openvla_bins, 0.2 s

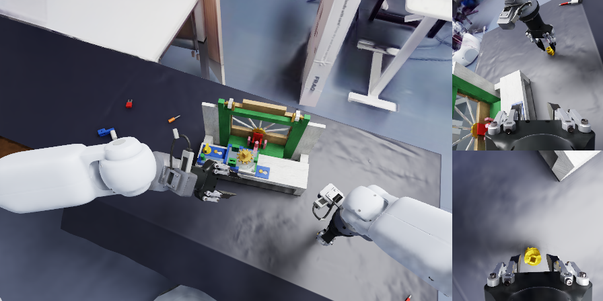R 292 252 844, 1 43 90, 75 -60 28, 43. L 25 89 709, 68 22 70, -32 95 2, 43. Camera 898, 0 -44 -90

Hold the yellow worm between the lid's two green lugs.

127 130 131 128 128 129 126 128 128 128 128 128 128 121
